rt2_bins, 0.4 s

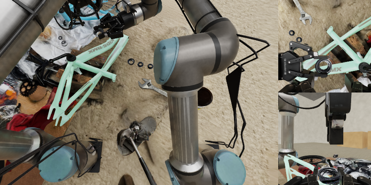R 535 205 286, -54 84 0, 84 54 0, 43. L 538 221 353, 0 0 -100, -54 84 0, 64. Camera 86 7 762, 33 2 -94, 2 -100 -1

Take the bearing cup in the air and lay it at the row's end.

0 128 128 128 128 128 128 248 129 132 132 128 128 128 69
